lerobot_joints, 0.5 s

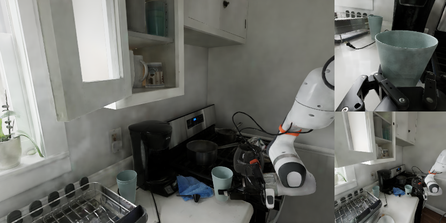R joints 9 2 -34 -163 119 109 10, 467 -8 83, 83 51 -22, 54 -84 8, 72. Camera 90 624 584, 73 -65 -22, -67 -74 -2
{"j1.pos": 8.7, "j2.pos": 2.4, "j3.pos": -33.9, "j4.pos": -162.6, "j5.pos": 119.5, "j6.pos": 109.0, "j7.pos": 9.9, "grip.pos": 82}

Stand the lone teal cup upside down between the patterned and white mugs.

{"j1.pos": 7.2, "j2.pos": -29.8, "j3.pos": -24.1, "j4.pos": -166.3, "j5.pos": 121.1, "j6.pos": 129.2, "j7.pos": -25.6, "grip.pos": 37}
